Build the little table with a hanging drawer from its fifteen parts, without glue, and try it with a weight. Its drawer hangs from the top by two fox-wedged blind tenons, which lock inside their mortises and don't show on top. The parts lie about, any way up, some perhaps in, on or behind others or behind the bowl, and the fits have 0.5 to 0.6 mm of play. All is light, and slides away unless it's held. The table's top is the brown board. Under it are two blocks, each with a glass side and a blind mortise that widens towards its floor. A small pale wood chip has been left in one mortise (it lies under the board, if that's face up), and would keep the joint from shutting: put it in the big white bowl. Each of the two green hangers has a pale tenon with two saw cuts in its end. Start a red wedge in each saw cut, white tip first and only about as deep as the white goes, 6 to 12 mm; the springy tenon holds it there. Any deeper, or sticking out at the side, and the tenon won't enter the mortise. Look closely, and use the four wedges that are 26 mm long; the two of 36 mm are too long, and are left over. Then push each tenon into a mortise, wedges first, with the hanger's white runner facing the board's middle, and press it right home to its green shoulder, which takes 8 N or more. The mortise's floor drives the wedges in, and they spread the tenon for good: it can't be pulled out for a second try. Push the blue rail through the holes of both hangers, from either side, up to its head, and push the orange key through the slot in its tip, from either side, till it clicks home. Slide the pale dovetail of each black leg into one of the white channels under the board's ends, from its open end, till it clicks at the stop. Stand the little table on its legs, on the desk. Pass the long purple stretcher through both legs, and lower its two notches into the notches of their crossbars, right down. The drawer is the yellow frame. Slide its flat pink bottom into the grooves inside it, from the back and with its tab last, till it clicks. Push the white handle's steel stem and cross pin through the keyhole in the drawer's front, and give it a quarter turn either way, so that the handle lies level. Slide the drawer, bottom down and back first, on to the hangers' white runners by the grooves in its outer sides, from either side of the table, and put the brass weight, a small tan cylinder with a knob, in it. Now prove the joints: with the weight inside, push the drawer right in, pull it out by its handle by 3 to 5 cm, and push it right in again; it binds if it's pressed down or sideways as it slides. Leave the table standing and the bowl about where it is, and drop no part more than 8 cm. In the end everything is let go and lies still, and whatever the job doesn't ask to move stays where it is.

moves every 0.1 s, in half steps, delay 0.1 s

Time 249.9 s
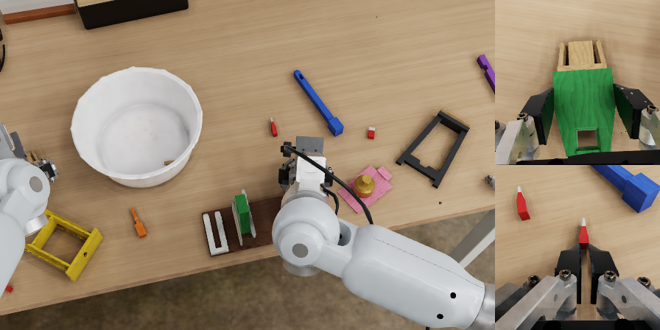C564 R525751384507564577600500491007e601709290 L400748371474583549588500547052e410650251

R501494502
R499496502
R496498501
hold
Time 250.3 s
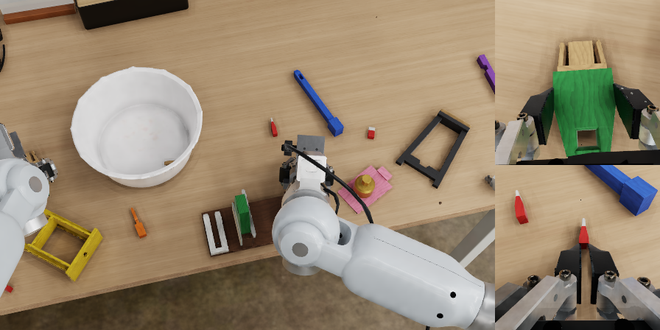C564 R526751385508563577600500490007e601709290 L400748371474583549588500547052e410650250

hold
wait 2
R499470498500498500493 L501472498
R499442496500496500493 L501444496500502500490
R488430476501474498493 L525426484506526500490
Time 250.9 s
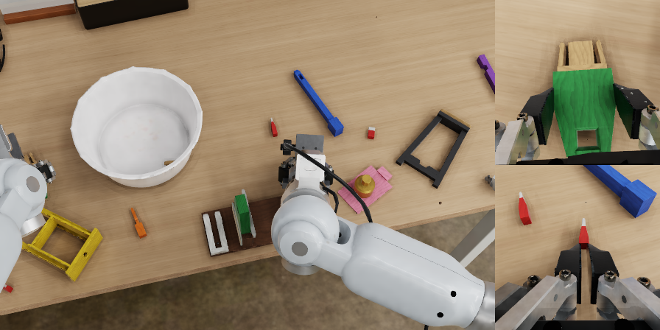C564 R525747384507564577600499491007e603708290 L399747370474584548588500547052e409648248

R479440455502452494493 L548430467510548501490
R477450440502444492493 L556448446508554500490
R472456433502442492493 L563454442511558499490
R472458433502440492493 L563454442511560499490
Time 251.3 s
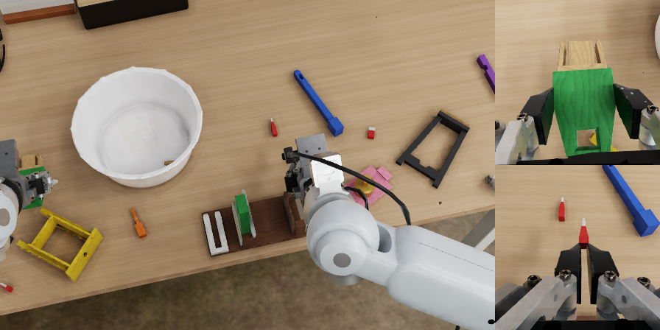C564 R520736375484564575597495525007e616701289 L407735362491581559599499516052e401642234

R476460434503442490493e583416493 L559456441509558498490
R478458436503442490493e576406495 L563454448511558499490e487476439
R478460436503442490493 L561454450513558499490e492476450
R481460437503444490493 L566460455511558499490
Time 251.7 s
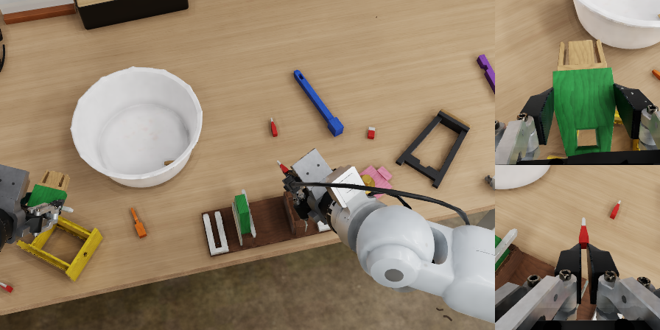C564 R513729361457565563576489564007e632686287 L419727350519576562596499472052e396639219

R479462437503442490493e542420490 L570464461511558499490
R480462441503444490493e532416496 L580468471512558501490
R486464445503446490493 L584472479512556501490
R488470453502454492493 L600480491510558501490
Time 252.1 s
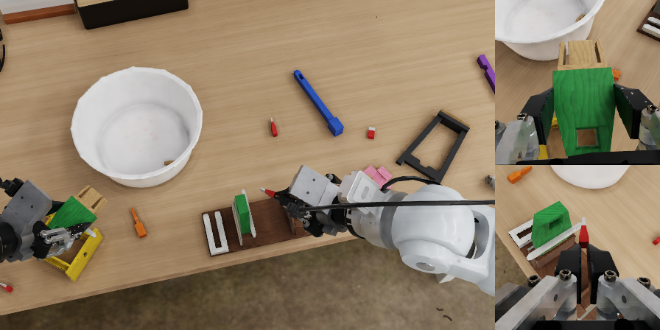C564 R507721347438568540541484590007e639671285 L436722341545572553575502434052e396637217

R492474467502464494493 L608486498510558501490
R493480473501472496493e500446506 L614488501510558501490e520510572
R496484482501480496493e498446506 L615490502510558501490e525518577
R503494495501490496493 L614488505513556499490
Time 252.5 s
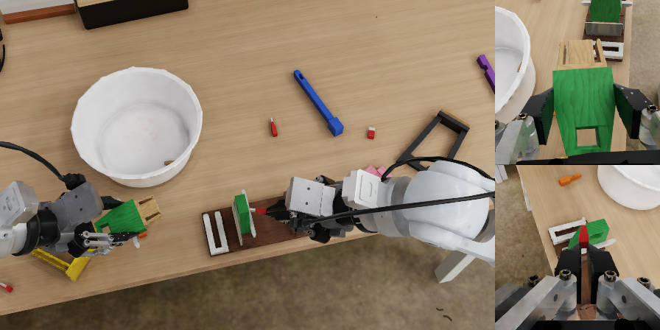C564 R504716338432570523515483597007e640662286 L458720338564569534540508409052e400636229

R503498503 L612490505513556499490
L594492504510548501490
Re499470502 L581492505508540500490
Re498464501 L559490505506530500490
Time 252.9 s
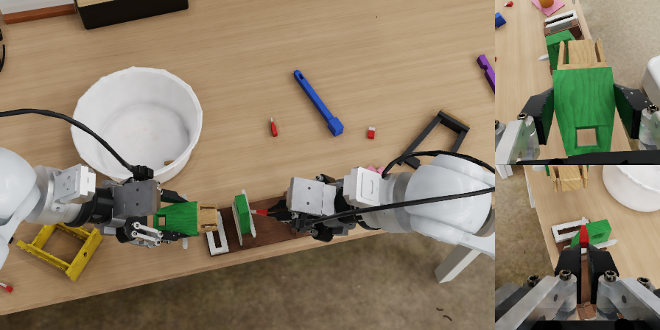C564 R505716338432570521512482598007e640659286 L479719337573567512503514401052e408638245

L546492506504524501490
L523492506504512501490e511512520
L511492505e499510502
R499506496 L504492501
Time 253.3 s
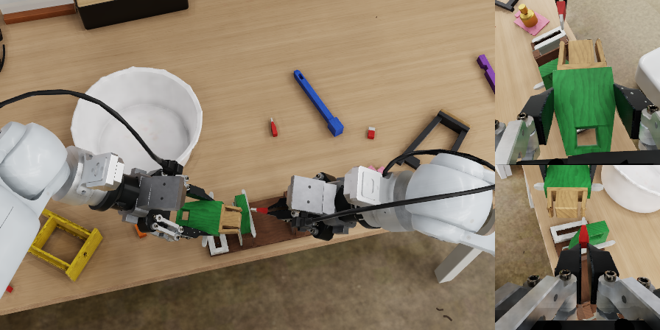C564 R505715338432570522512482598007e640656287 L486719337573568504490516402052e413640252

L508494500
R499496502 L508494500
L506494502
L506494502
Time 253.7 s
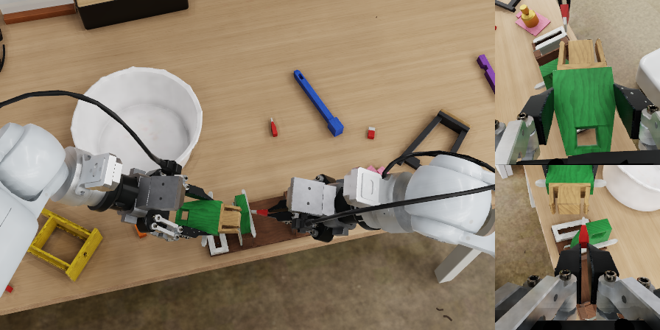C564 R505716338432570522512482598007e640655287 L486719337574567504490517402052e412640252

L504496501
hold
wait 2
R489502501499500498493
R481504503499500496493
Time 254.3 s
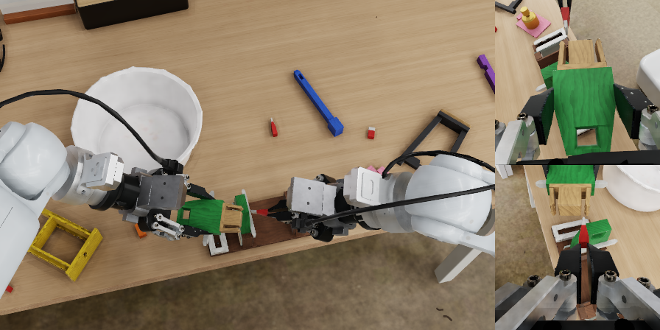C564 R504716338432570521512482598007e639655287 L487718337574567504490517402052e412640252

R482502504
R493500504e487470509
R497500505e490462506
R500502506
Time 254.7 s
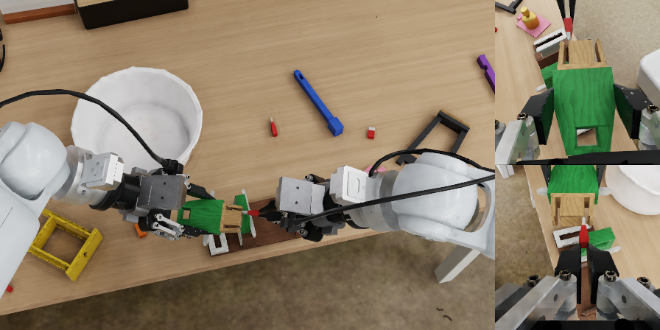C564 R501716338433571521512483598007e636652290 L487718337574567504490517402052e412640252

R497502503
R496500501
R493502502e488472507
R489502501e483466508
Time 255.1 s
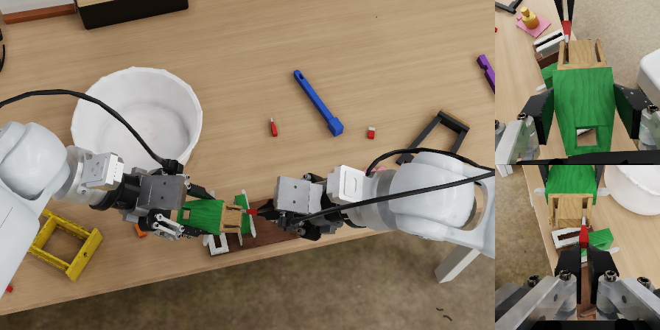C564 R501716339433571521512482598007e635649290 L487718337574567504490517402052e412640252

R491502502
R493502502
R496500501
Re495488503
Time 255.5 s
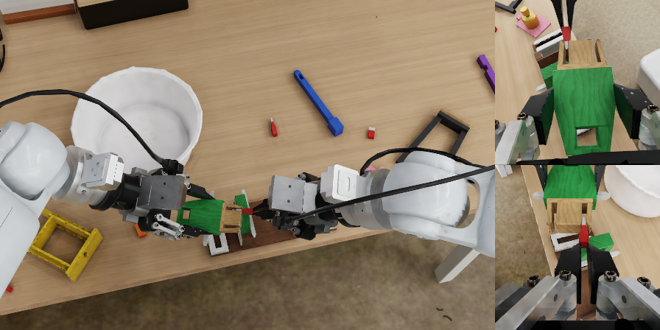C564 R499717339434572521512482598007e633645291 L487718337574567504490517402052e412640252

Re496488501
hold
hold
hold
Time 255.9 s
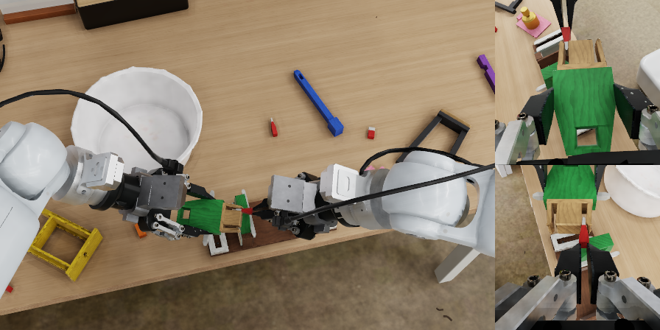C564 R499717339434572521512482598007e633644292 L487718337574567504490517402052e412640252

R500502500498500499514
R500502500498500499513
R500502500500500500510
hold
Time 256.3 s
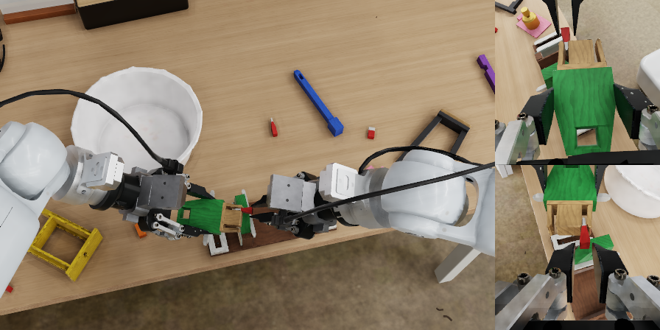C564 R499717339433572521512483598018e633644292 L487718337574567504490517402052e412640252

hold
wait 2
R522484494
R544470489
R548466492
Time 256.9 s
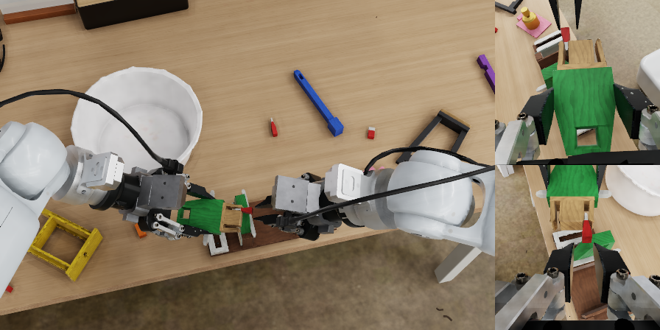C564 R502715338434572521512483598019e635643290 L487718337574567504490517402052e412640252

R538472489e530476466
R520484493e513478483
R507494498
hold
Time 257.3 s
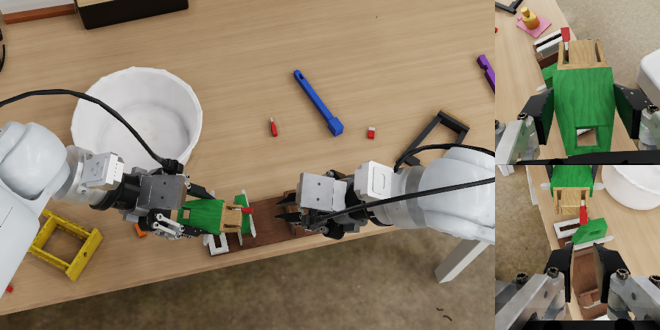C564 R508711337434572521512482598019e640640284 L487718337574567504490517402052e412640252

hold
hold
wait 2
R514508516496516499511
R530516535492532498511
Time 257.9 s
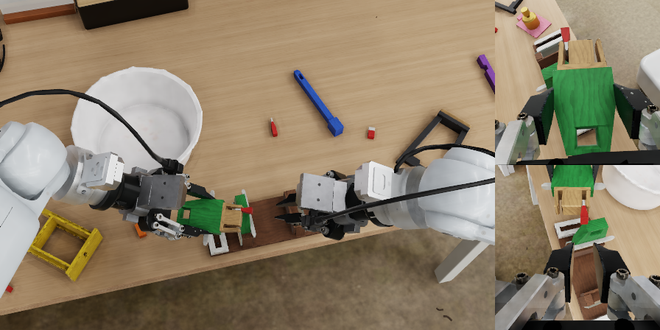C564 R509711338434572522514483597021e640640284 L487718337574567504490517402052e412640252

R545530549488544497507
R554544556483552495500e495498503
R559546559482556497500e489492510
R563540568485558494500
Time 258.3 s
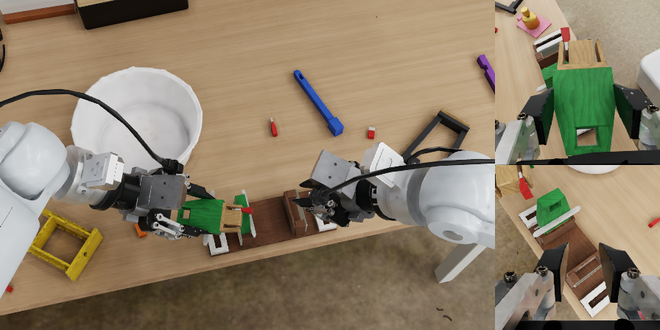C564 R518717348445576536547492588029e640641284 L487718337574567504490517402052e412640252

R560536570485558494500
R557540567485558496500
R559546565485558496500
R559546565485558496500e456488532
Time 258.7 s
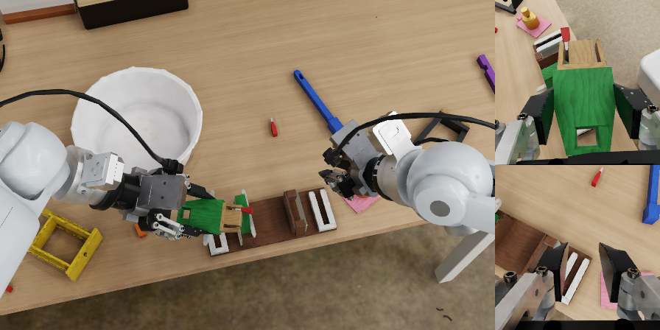C564 R531723363466582547580499560029e635640288 L487718337574567504490517402052e412640252

R561544568485558496500e452490535
R565538573485558494500
R560536572485558496500
R557544565485554496500
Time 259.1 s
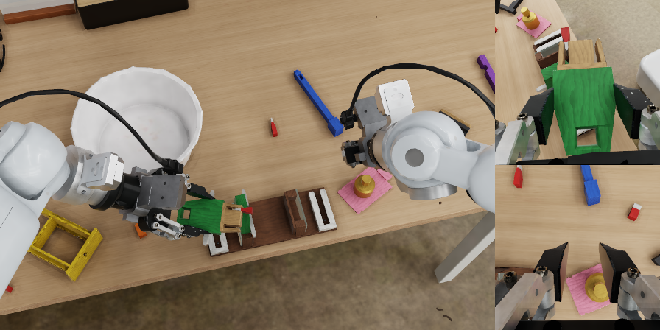C564 R544731376488588546598502521029e626639295 L487718337574567504490517402052e412640252

R551538557488546497500
R545534547488542497500e466546526
R534528534490532497500e476552521
R520526526494524500500
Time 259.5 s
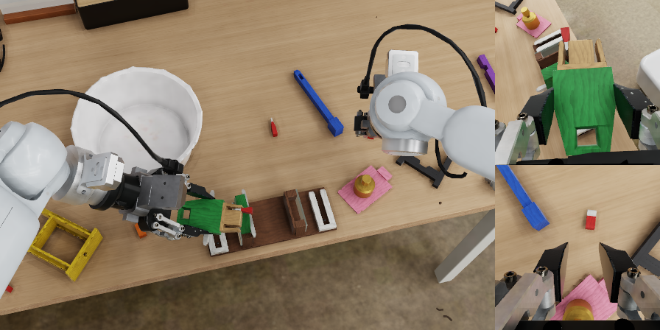C564 R554736386505592540599500488029e618644301 L487718337574567504490517402052e412640252

R511518511496512501500
R504512501
R501512498
R501512496
